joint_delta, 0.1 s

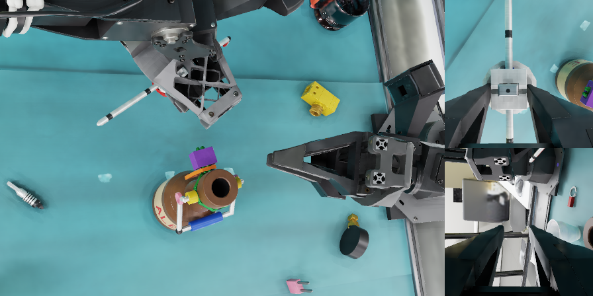R joints 16 -18 43 73 -31 19, -33 -47 264, 21 95 -24, 9 -27 -96, 19. L joints 9 2 6 5 59 -30, 81 32 195, 13 -34 -93, -81 -58 10, 28. Camera -114 199 696, 19 -38 -90, -9 -92 37

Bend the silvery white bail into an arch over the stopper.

R511550433524518510501 L427532403627616191472
